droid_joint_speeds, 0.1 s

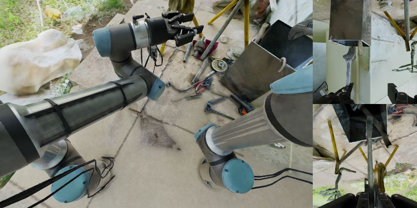R joints 22 -88 52 -52 -38 -97, 478 -572 647, 72 33 -61, -45 89 -5, 11. L joints 46 -79 110 -211 -118 0, 475 -141 475, 31 -95 0, 95 31 0, 62. Camera 64 11 736, 41 -4 -91, -4 -100 2

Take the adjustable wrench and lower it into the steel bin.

[0.03, -0.44, 1.09, -0.84, -0.04, 0.06, 1.00, 0.00, 0.00, 0.00, 0.00, 0.00, 0.00, 0.30]
